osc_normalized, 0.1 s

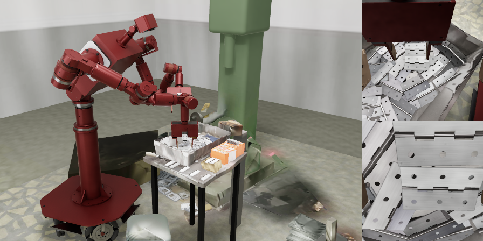R 405 31 47, -3 8 -100, -94 -34 0, 74. L 338 127 219, 26 -73 -64, -94 -34 0, 74. Camera 1001 -1681 858, -32 88 -34, 94 34 0

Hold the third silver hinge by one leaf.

[-0.003, 0.001, 0.107, 0.000, 0.000, 0.000, -1.00, 0.000, 0.000, 0.000, 0.000, 0.000, 0.000, -1.00]
